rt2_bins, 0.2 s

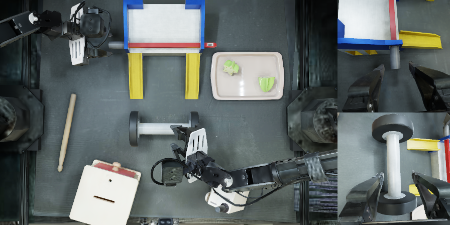R -46 -23 104, 39 58 -71, 87 0 48, 49. L 215 164 79, 0 -64 -77, -100 -3 2, 46. Camera -1 1 854, 3 -1 -100, 1 -100 1

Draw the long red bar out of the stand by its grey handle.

0 128 128 128 128 128 128 45 128 124 124 127 130 128 65
